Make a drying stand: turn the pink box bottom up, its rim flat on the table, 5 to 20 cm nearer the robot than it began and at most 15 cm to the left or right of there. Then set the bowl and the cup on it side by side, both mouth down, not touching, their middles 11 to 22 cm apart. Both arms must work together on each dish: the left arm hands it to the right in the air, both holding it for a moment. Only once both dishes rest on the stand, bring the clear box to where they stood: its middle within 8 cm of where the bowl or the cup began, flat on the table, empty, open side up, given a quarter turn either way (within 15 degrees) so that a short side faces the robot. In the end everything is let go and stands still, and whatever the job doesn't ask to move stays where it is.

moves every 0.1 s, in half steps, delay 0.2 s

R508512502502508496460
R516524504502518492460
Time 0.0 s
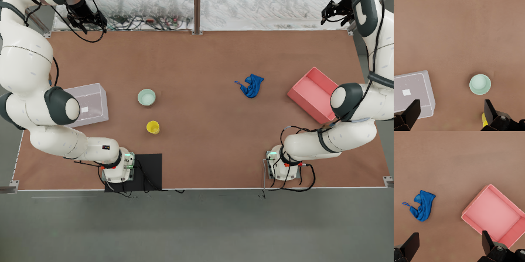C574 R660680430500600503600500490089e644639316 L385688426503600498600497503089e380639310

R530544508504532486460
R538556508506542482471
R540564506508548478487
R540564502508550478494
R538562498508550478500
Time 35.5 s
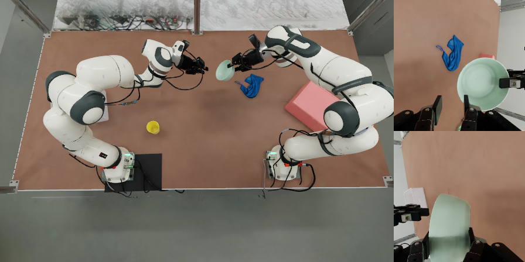C574 R553734408426567496567574494052e634638308 L517736407582557502557418503034e400646322

R610496495486510460490 L433506429500500528500
R610498495486510458490 L437508429500498530500
R610500495486510458490 L441510430500498530500
R610498495486510458490 L443510428500498530500
R610498497486510458490 L445508430502496528500
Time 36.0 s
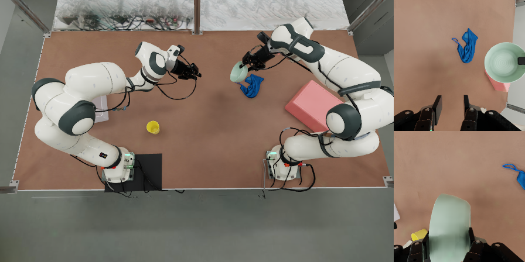C574 R571735408444583492583554485052e635637304 L507738397574567501567426502034e396641312

R610498497486510458490 L445508432504496528500
R610498499486510458490 L443508434504496528500
R610500501484510458490 L443508436506496528500
R610500503484512458490 L444506438506496528500
R608504507484512458490 L444506438506496528500
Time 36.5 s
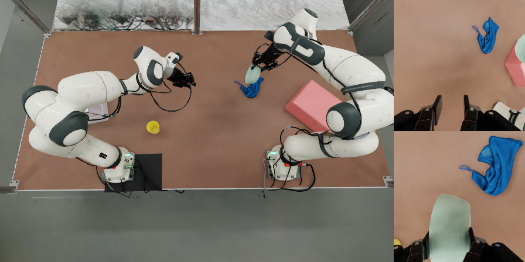C574 R590737407467593487593530476051e636637305 L498742385563578498578437502034e392639303

R608506509484510458490 L444504438506494528500
R608508511484510458490 L445504436506496528500
R608508513484510458490 L445504436506496528500
R608508513484510458490 L443502436506496526500
R608506513484510458490 L442502440506496526500
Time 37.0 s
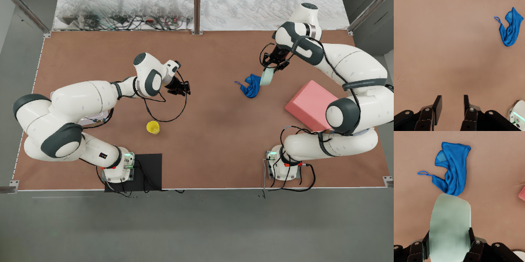C574 R609738406490597479595503469051e637638308 L490747375550587498587450502034e389638295

R606504513484510458490 L440502442506496528500
R606504513486512458490 L438502444508496528500
R606504513486512458490 L438502446508496528500
R608504513486510458490 L438502448508496528500
R608502511484510458490 L436502449510496528500
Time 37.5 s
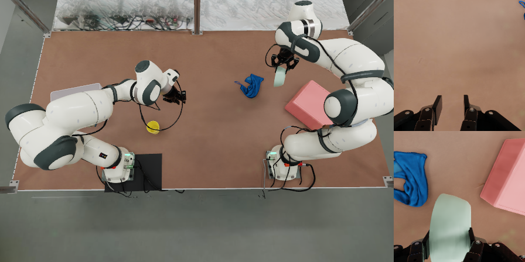C574 R627741406513594469591476465051e637639316 L483751363537593497593463502034e387637286

R608504511484510458490 L436504451510494528500
R608504509486510456490 L436504453510494528500
R606506505486510456490 L436506457512494528500
R604508501486510456490 L434506461512496526500
R602508495486510456490 L434510465512496526500
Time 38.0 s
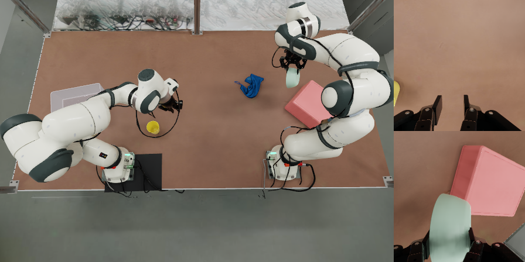C574 R646743406534585459579451464051e638642325 L474755351522597495597478502034e384638278

R602510491486510456490 L432514469512496526500
R598512485486510456490 L432518473514496528500
R596512481486510456490 L432520479514496528500
R592514475486508454490 L434522485514496528500
R590516471486508454490 L434524489514496526500
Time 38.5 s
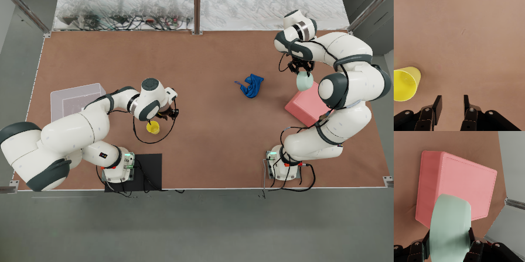C574 R664746402551569448562429466051e639646333 L465760342508600494600492501034e383639272

R586518465486506454490 L434528497514498526500
R580520461488506456490 L438528502514498526500
R562512468490504466490 L452516508514498520500
R552508470494502474490 L462514512514498516500
R546504472496498480490 L468512514512498512500
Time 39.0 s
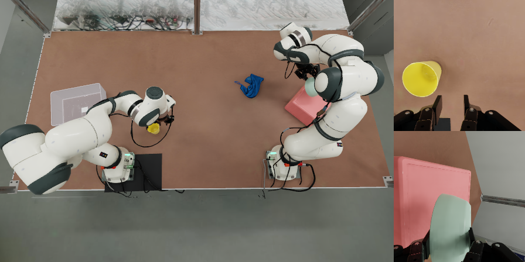C574 R679752396562550439541414470051e640651341 L454768337493600494600507501034e384640270

R544500472498498482490 L470512516512498510500
R540500474500498486490 L474512516512498508500
R532498482500496488490 L482508518512498506500
R530500486502496490490 L488506520512498506500
R528502488502494492490 L492506522514500504500
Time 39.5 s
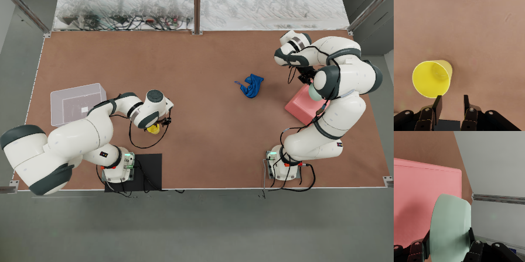C574 R685754391564542436532409473051e641652343 L449772336488599494599513502034e385640270

R528502488504494494490 L494506524514500502500
R530504488504494494490 L494508522514500502500
R530504488504496496490 L492508522514500502500
R528502488506496496490 L494508522512500502500
R526500492506496496490 L498504522512500502500
